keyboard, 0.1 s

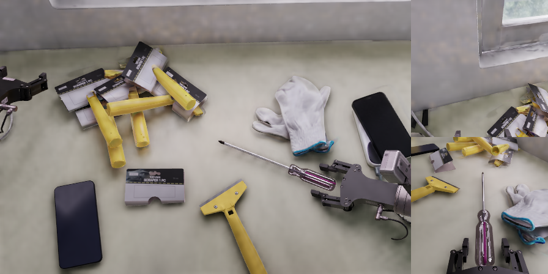R 232 823 272, -85 39 36, 39 -1 92, 51. L -339 695 432, 14 57 81, 98 1 -18, 71. Camera 837, 0 91 41, 100 0 0

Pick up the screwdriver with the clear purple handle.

R> f1 w1 x1
